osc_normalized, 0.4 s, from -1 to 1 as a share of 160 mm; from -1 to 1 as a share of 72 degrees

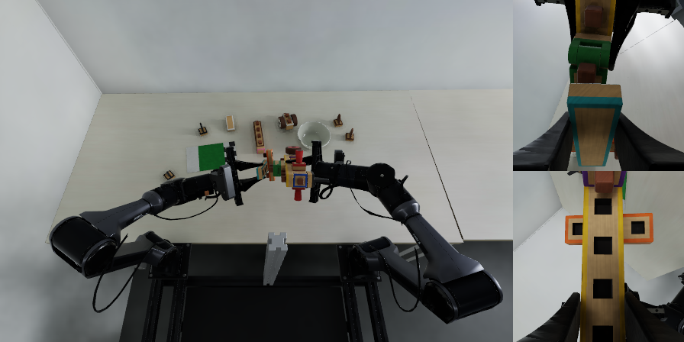R 197 -71 282, 37 83 -42, -74 -1 -67, 31. L 197 20 264, 33 -93 -15, -73 -16 -66, 31. Camera -170 16 934, 48 1 -88, 2 -100 0

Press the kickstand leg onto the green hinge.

[0.002, 0.000, 0.000, 0.000, 0.000, 0.000, 1.00, 0.003, 0.005, 0.000, -0.001, 0.001, 0.000, 1.00]
